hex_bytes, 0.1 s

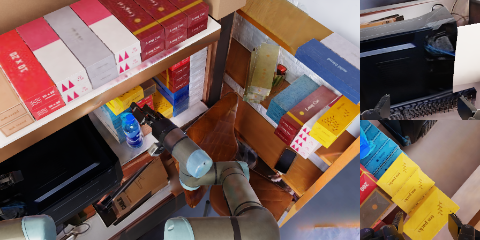R -139 848 614, -66 7 75, -53 -75 -39, 62. L -503 812 319, -22 88 42, -90 -2 -43, 88. Camera 1235, 0 84 55, 100 0 0

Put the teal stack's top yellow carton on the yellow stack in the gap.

7F48187FB7E17E69D04B9800800800800800800000
